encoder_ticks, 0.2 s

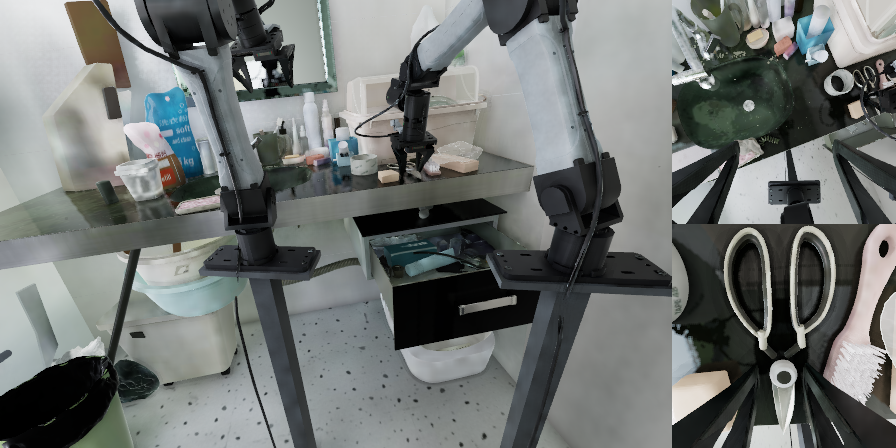R joints 32 116 90 -51 2 11, 374 -29 326, 20 8 -98, 34 -94 0, 45. L joints 12 77 98 -84 6 10, 275 289 566, 46 -1 -89, 0 -100 1, 98. Camera -412 -2 539, 88 22 -42, 20 -98 -10
2407,3372,3071,1462,2076,2176,45,2184,2928,3166,1089,2115,2166,98

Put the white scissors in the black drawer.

2405,3373,3070,1463,2075,2174,39,2184,2928,3166,1089,2115,2166,98
